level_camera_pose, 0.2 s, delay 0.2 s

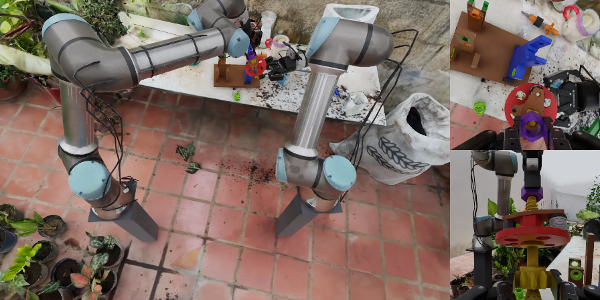R 172 822 874, -94 6 -34, -34 -1 94, 45. L 118 703 855, 35 93 12, 89 -37 27, 30. Camera 944, 2 87 50, 100 -2 0
R543706468406506466466499594045 L530676464535593512589463527030

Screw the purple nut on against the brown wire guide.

R543706468406506466466499594005 L531678464535593512589463527000
